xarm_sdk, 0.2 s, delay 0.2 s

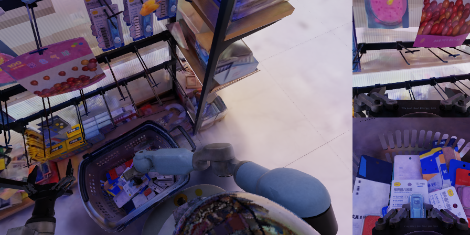R 337 196 196, -5 41 -91, 98 20 3, 23. L 419 326 720, 93 -25 -25, -26 -96 -1, 104. Camera 121 27 1378, 36 -18 -91, -45 -89 0
right.set_servo_cartesian([336.9, 195.9, 196.2, 178.0, -24.1, 102.6])
right.set_gripper_position(192)
left.set_servo_cartesian([418.9, 326.1, 720.3, -178.6, -75.5, -16.6])
left.set_gripper_position(850)

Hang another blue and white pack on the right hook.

right.set_servo_cartesian([342.0, 183.3, 251.5, 177.8, -24.3, 102.8])
right.set_gripper_position(83)
